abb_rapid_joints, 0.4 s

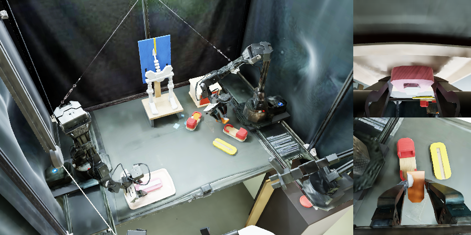R joints -23 3 37 27 84 -148, -11 -251 91, -60 -30 -74, -43 90 -2, 35. L joints -73 4 61 81 42 -145, -192 257 12, 1 -70 -72, 100 1 0, 52. Camera -826 349 1153, 63 -26 -73, -38 -92 0
T_ROB_R: MoveAbsJ [-22.8,2.8,37.2,26.5,83.8,-148.2], vmax, fine, tool0;
T_ROB_R: g_MoveTo 35.0;
T_ROB_L: MoveAbsJ [-72.6,4.3,60.6,80.5,42.5,-145.1], vmax, fine, tool0;
T_ROB_L: g_MoveTo 51.7;

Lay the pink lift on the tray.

T_ROB_R: MoveAbsJ [-22.4,2.3,39.4,26.0,85.2,-152.2], vmax, fine, tool0;
T_ROB_R: g_MoveTo 22.3;
T_ROB_L: g_MoveTo 38.8;
